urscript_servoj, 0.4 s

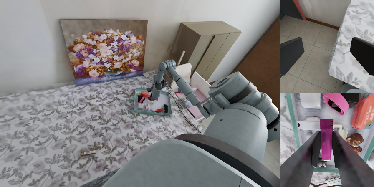R joints 120 -44 -84 -74 41 101 -59, 405 -673 89, 0 0 -100, 68 -73 -1, 20. L joints -85 -89 105 -118 14 60 -15, 526 400 109, 69 0 -73, 0 -100 0, 88. Base. Head -48 52. Camera 106 -43 862, 37 -56 -74, -72 -67 15
servoj([2.0905, -0.7725, -1.4678, -1.2853, 0.7165, 1.7578, -1.0287]) # right
rq_move(198) # right
servoj([-1.4785, -1.5514, 1.8270, -2.0658, 0.2476, 1.0439, -0.2683]) # left
rq_move(0) # left
set_base([0.000, 0.000, 0.0000])
set_head([-0.8372, 0.9058])

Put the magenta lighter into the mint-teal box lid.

servoj([1.9952, -0.7137, -1.3967, -1.1621, 0.7577, 1.6348, -1.1270]) # right
rq_move(214) # right
rq_move(3) # left
set_base([0.000, 0.000, -0.0032])
set_head([-0.8357, 0.9062])
